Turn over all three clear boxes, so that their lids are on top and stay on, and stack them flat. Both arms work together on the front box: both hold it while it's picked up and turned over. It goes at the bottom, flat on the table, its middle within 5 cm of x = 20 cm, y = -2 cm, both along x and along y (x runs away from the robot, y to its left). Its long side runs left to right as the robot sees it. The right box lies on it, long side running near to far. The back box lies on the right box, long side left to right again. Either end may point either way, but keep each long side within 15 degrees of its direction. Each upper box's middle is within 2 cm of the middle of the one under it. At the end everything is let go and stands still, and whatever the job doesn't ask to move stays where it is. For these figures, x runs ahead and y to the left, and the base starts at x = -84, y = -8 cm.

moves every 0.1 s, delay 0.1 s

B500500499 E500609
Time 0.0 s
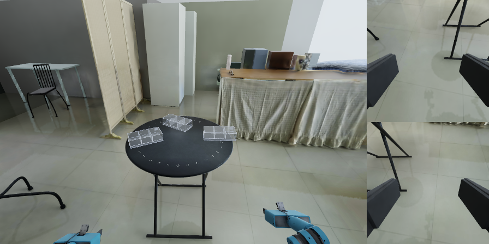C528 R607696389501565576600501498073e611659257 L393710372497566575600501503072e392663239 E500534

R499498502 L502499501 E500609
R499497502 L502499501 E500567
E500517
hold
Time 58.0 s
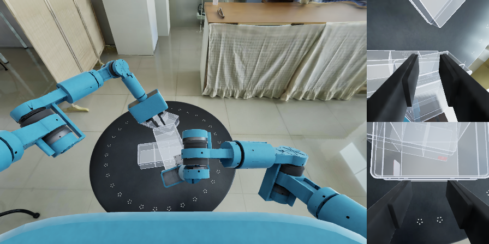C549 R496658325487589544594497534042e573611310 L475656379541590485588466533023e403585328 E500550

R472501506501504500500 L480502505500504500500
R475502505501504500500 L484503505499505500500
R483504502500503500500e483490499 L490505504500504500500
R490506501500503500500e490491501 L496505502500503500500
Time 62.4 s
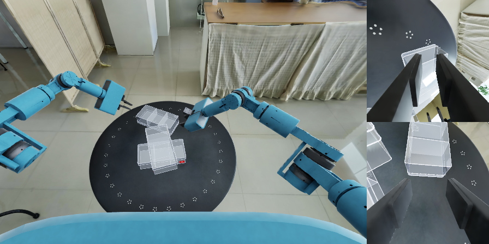C549 R501661391445575536541486590042e599611315 L431661416548581535534446577016e372596318 E500550

R490518506 L507517506500499501500
R486526508 L512524508
R485526507 L513524506
R486522506 L512521505
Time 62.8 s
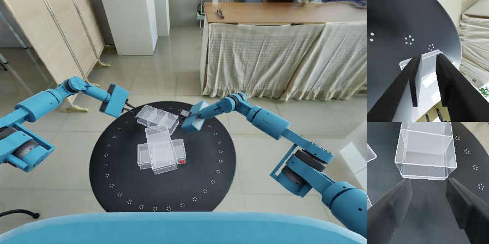C549 R497670394445575536541486590042e592612314 L434670418547581535534447577016e378597320 E500550

R489515505 L511515503
R491510503 L509509501
R492505503 L508504499
R492501503 L508501498
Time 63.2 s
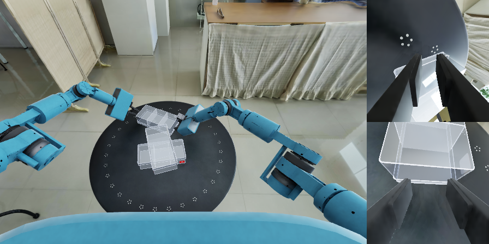C549 R493676396445575536540487590042e585612313 L437675419547581535534447577016e384598321 E500550

R494499502 L506500498
R495499501 L504500498
R498500501 L502500499
hold
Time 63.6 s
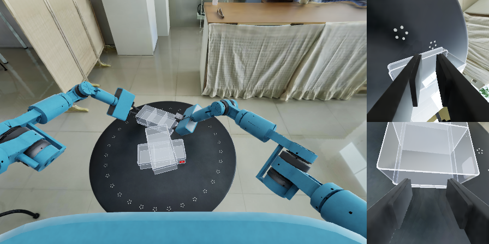C549 R491676397445575536541487590042e582611313 L439674419547581536534446577016e384598321 E500550

hold
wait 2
R499499500 L501500499
hold
hold
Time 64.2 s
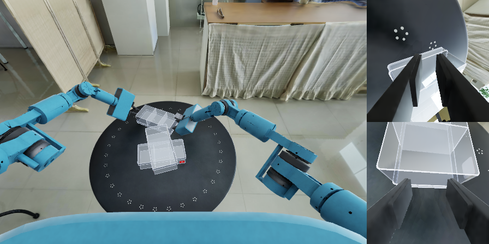C549 R491676397445575536541487590042e582611313 L439674419547581536534446577016e384598321 E500550

hold
R497500501 L503500499
R496500501 L504500498
R497494500 L502495498
R499489500 L502489499
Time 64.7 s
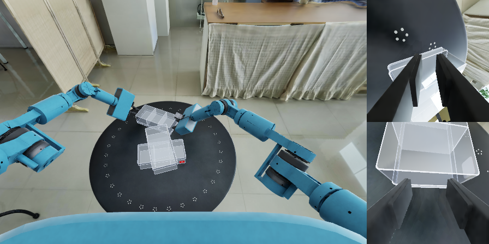C549 R491676397446576536540486590042e582610314 L439674419546581536534446577016e382598321 E500550

R500480501501499501500 L502480499499500499500
R500473502501498502500 L501473499499500497500
R502470505502495505500 L501471497498501493500
R502470506504493508500 L501472495496501490500
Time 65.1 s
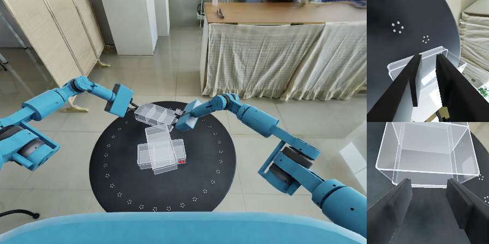C549 R491666398441573534537487592042e586609315 L439665418550580534531447579016e379597321 E500550

R503475503504493509500 L502474493496501489500
R504479499503494510500 L503478490496502489500
R502488499501497506500 L502488493498501494500
R501497500 L501496498
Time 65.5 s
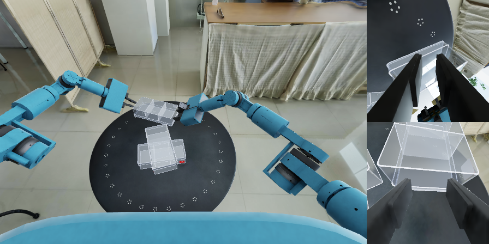C549 R493658398431564532531486594042e591611315 L439656415561574530526446580016e376596320 E500550

hold
L502499500
L502499500
hold
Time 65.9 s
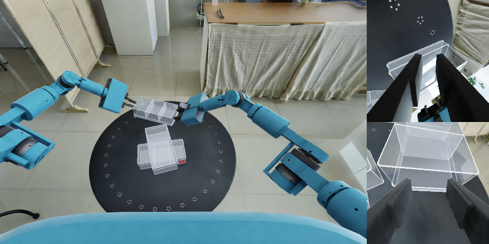C549 R493658398431564532531486594042e591611315 L439657415561574530526447581016e376596319 E500550

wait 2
R499498500
R499498500
R499499500
hold
R499493499500499501500 L502493498500501498500
R499487498 L502487497
R500476498501498503500 L502477494498501496500
R501468496502497505500 L503469492498502494500
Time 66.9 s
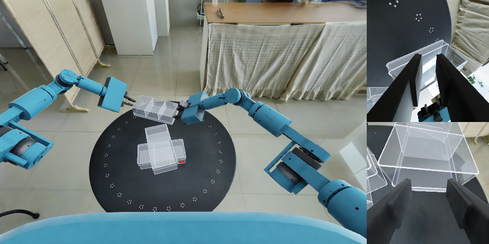C549 R493653398429563531529487595042e593611315 L439652413563572528525447581016e374596319 E500550

R503466494502497506500 L504466490499502494500
R503467493502496506500 L504466487498502493500
R504468490501496506500 L504468483497502492500
R505470487501496507500 L505471481496502492500
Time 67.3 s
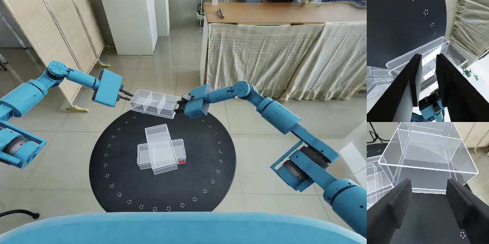C549 R494639395422556528525487596042e598611315 L441638408571566524521447582016e370595318 E500550

R504480488498496507500 L505481483495502493500
R503489491496497507500 L504489486493501495500
R503492492495498507500 L504491487492501496500
R503492492494498506500 L504491488493502495500
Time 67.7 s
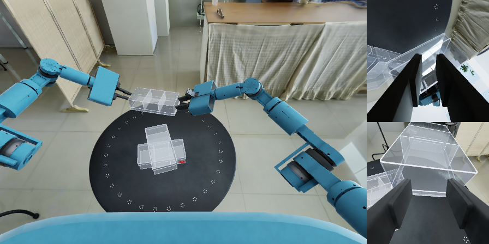C549 R496632390415548522522494597042e602613314 L442632402577562517518454587016e368595317 E500550

R501495495497499503500 L503494493496501497500
R501498495494499504500 L503498492493500498500
R502499492489498507500 L504499487487501496500
R501499493490498506500 L504498489489501496500
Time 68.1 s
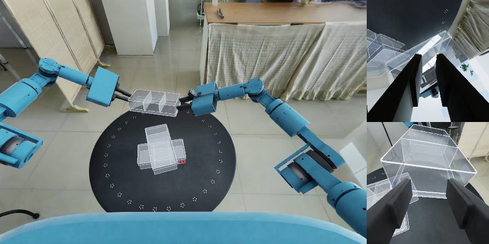C549 R497631387411543515519506598042e602614313 L443632397580559508516465592016e369594318 E500550

R501500493490498506500 L505498489489500497500
R502500492487498508500 L505499486485499496500
R501500494490499506500 L504498491490500497500
R501499494491499505500 L504498491490500496500
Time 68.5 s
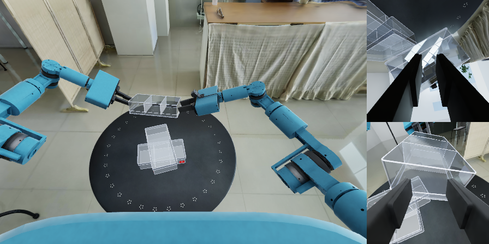C549 R498631385407537507515522596042e600615313 L445632393583556499514481597016e371593319 E500550

R502499492488499506500 L505498487486499495500
R501500494490499505500 L504499490490499497500
R501500493490499505500 L504499491490498496500
R502499491487500506500 L504499487486498494500
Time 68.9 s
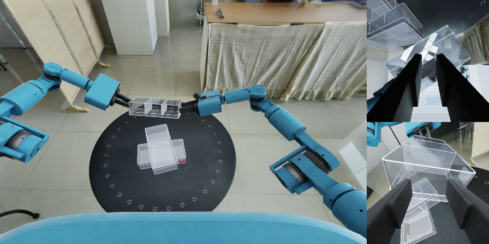C549 R499631382404529500512538592042e599616312 L446631388586550492511497599016e373593320 E500550

R501499494491500504500 L503500490490499496500
R500500493490500504500 L504499491490499496500
R501500491486501505500 L504499488485498494500
R501500493491501504500 L503500491490498495500
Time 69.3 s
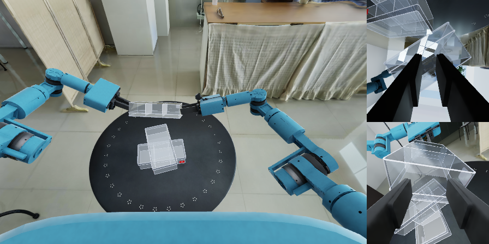C549 R500630378403522496509554583042e599618311 L447631383590541486509515598016e374595319 E500550

R501500492491501504500 L503500491490498495500
R502500490487501505500 L504499488486497493500
R502501493491501503500 L503500492491498495500
R501501492491502503500 L503501491490498495500
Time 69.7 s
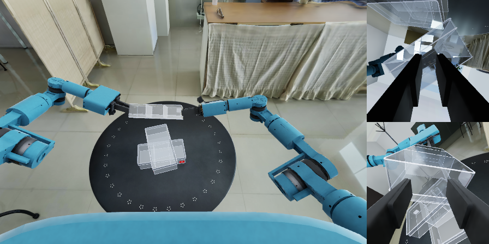C549 R501631375401516495507566575042e600622307 L448632379594531483507529595016e375600317 E500550

R501501489487503505500 L504500488485497493500
R502502487485503505500 L504501487484496492500
R502502487485503505500 L504501487484495492500
R502502487485504504500 L504502486484495492500
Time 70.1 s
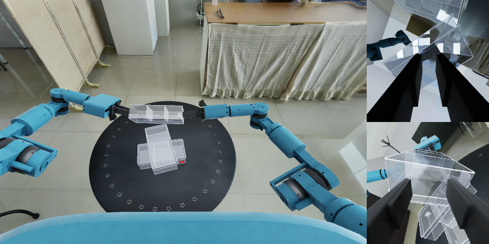C549 R502631371400508497505581559042e602628302 L450631374597516484506550587016e374608312 E500550

R502502487485504504500e511516481 L504503486484495493500
R502502487485504504500 L503503486485494493500e490530473
R501504488485503503500 L503503486485493493500e489530470
R501503490485503503500 L502504487484493495500
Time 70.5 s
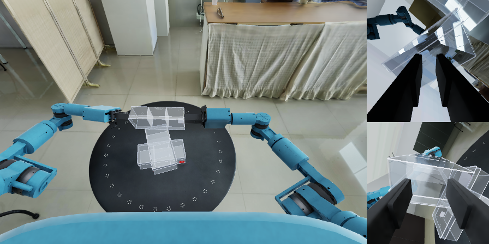C549 R503631366400502502502592538042e605635294 L451631369600502492504568573016e372621301 E500550

R501503491485504503500 L501503488484493495500
R501503491485504502500 L501503489484493496500
R501504492484504502500 L500504490484493497500
R501504494484504502500 L499503491484493497500
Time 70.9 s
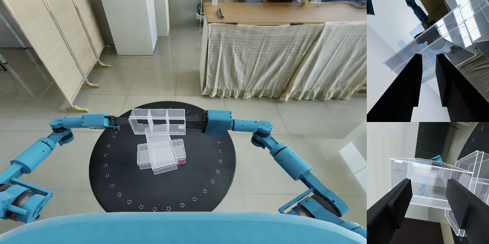C549 R504632363400499509500599515042e607639288 L451632365600495504502584554015e369631288 E500550

R501504495484503501500 L500503491483493497500
R500503497483503500500 L500503493483493498500
R499503498483503500500 L500503494483494499500
R499503499484502500500 L500503494483495500500
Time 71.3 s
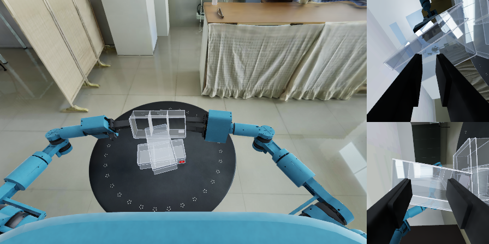C549 R504633363401501515499599488042e610641284 L451633363598494517500595530015e365637277 E500550

R499504500484502500500 L500503495484494500500
R499503500483502499500 L500503495484494500500
R498503500483502498500e515492508 L500503494483495500500
R498504501483501497500e516490510 L500503495483495500500
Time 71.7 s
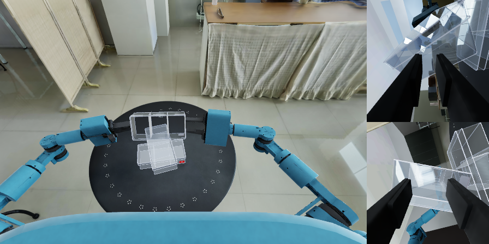C549 R504634363402506518499592462042e614640285 L451635362596499527499600505015e361639269 E500550

R499504500483501497500 L500503495483495500500
R499502501484501496500 L500503494483495500500
R499503500484501496500 L500503494483495500500
R499501500492500498500 L501502496491497500500
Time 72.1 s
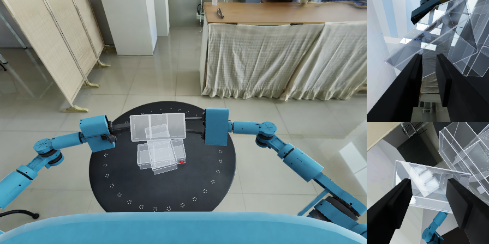C549 R503636364403515517502579439042e618635289 L450636361594507534501597478015e355637264 E500550

R499501500492500497500 L501501497492497500500
R498502501487500496500 L500501497487496500500
R499501500491500497500 L500501496490498500500
R499501500492500497500 L501502497491498500500
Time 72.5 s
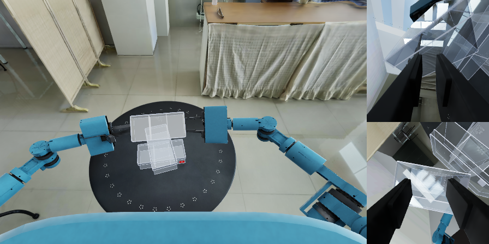C549 R503636365403521515504570428042e621631294 L450637359592511538503593463015e349634262 E500550

R499502500489500496500 L501502497489496500500
R499502500490500496500 L500501496489497501500e481484503
R499502500490500496500 L500501496489498501500e481482507
R499501500488500496500 L500501497488497501500
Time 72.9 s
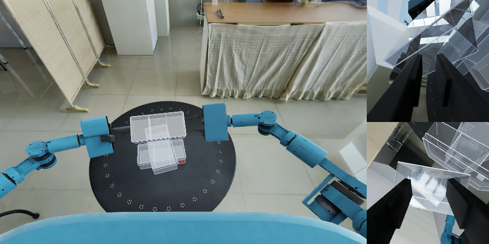C549 R503638365405529511507556417042e622627299 L450638359590518540506585448015e343629264 E500550

R498501500490499496500 L501501497489497500500
R498501500489499495500 L501501497488498500500
R498501500486500494500e500479519 L500501497486497500500
R499500500491500496500 L500499498491498501500
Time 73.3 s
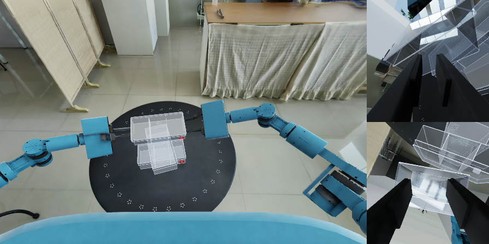C549 R503638366407537505510538408042e621621304 L450639358588526541510573432015e337621268 E500550

R500501500490499495500 L500500497490498501500
R499501501485499493500 L500500497484497500500
R498500502487499492500 L500500497485497500500
R498500501489499492500 L500500498488497501500
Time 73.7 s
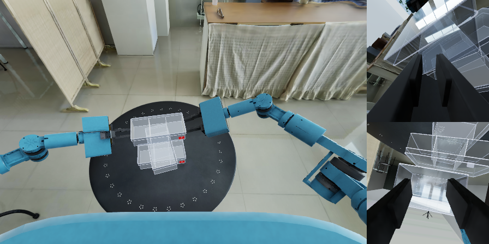C549 R501637367411546497513519403042e617612310 L447638358586534538513558419015e329610275 E500550

R498499500494499496500 L501500499494499501500
R498498500
R498499499
hold
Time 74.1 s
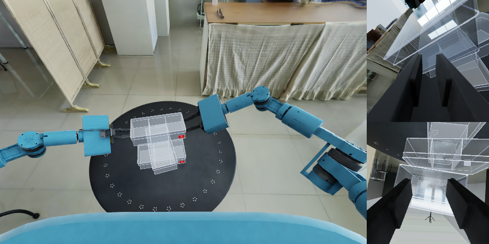C549 R501637367413549495514513402042e615608313 L447638358585537537514553416015e327605278 E500550

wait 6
L501498499
hold
hold
R499500497 L501499497
R499500495 L501499495
R500502489 L502502490
R501504485 L503504486
R501512486 L503511486
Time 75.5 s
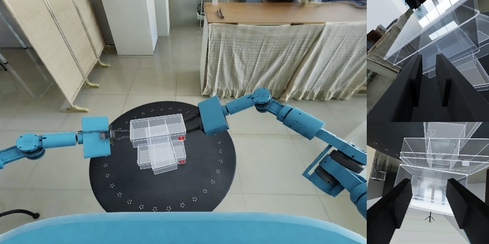C549 R501638364413548495513514402042e617610312 L448638355585536537514554417015e326606276 E500550

R501517488 L502517488
R501517492 L501517492
R500514496 L500514496
R499510498 L500510499
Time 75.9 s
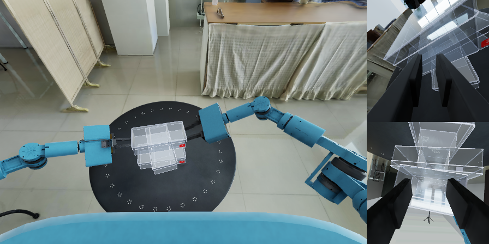C549 R501645360413548494514514402042e618613309 L448645351586536537513554417015e327610273 E500550

R500508498e495508495 L500508500
R500506499e495507496 L500506500
R498504499 L501504500
R499502499
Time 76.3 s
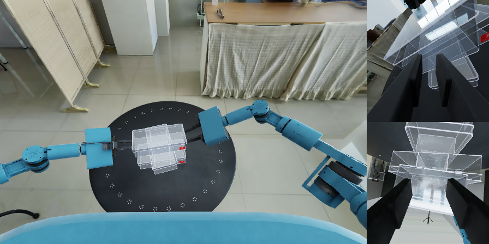C549 R501647360413548494514514402042e617616307 L448648351586536537513554417015e328613271 E500550

hold
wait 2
R503500500 L496500499
R507500500 L492499498
R512499501 L488499498
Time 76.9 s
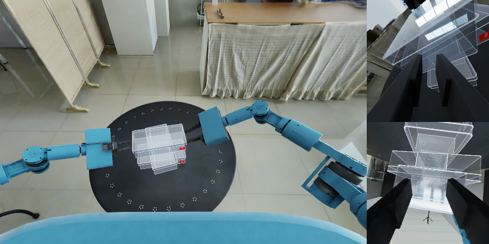C549 R502648359412548493515514402042e618616307 L448648350586536536513553416015e328613269 E500550

R516498503 L485498498
R524491498500500500530 L477491490500500500540
R530484493500500500530 L470484483500500500540
R535481489500501500518 L465482476500500500540
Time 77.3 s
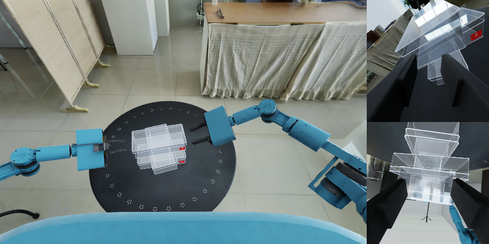C549 R511644358413548493516514402069e625615305 L438644346586535536513553416043e323609262 E500550

R536479485 L464481472500500500528
R529484485 L472487475499500501513
R522490487 L479491479
R514495491 L487495486
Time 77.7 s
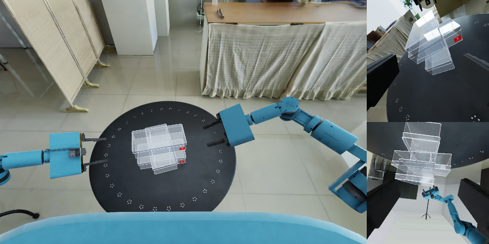C549 R523637351412548493515514402072e636613301 L426637336586536536513553416071e316602250 E500550

R508498495 L493499492
R503499498 L497500496
hold
hold
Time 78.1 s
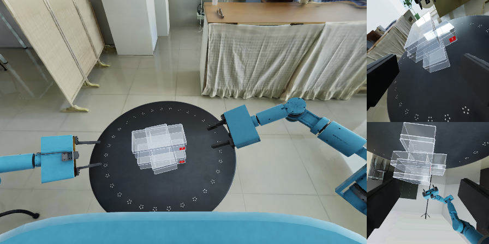C549 R525636350412548493515514402072e639613299 L424637334586536536513553416071e314600247 E500550

hold
hold
hold
hold
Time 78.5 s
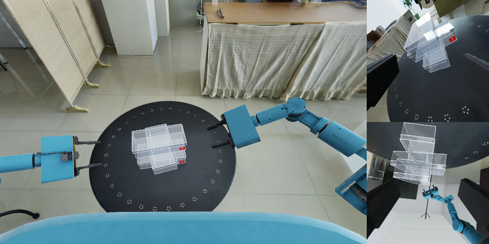C549 R525636350412548493515514402072e639613299 L424637334586536536513553416071e314600246 E500550

hold
hold
hold
hold
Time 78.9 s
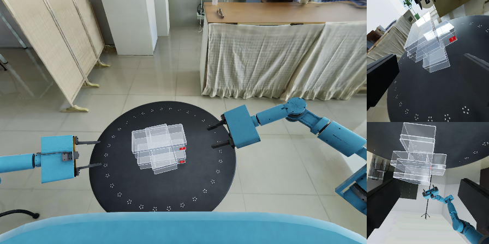C549 R525636350412548493515514402072e639613299 L424637334586536536513553416071e314600246 E500550

hold
hold
hold
hold
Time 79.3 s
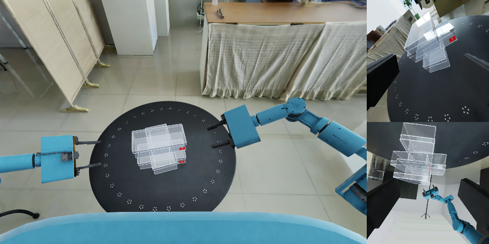C549 R525636350412548493515514402072e639613299 L424637334586536536513553416071e314600246 E500550

done
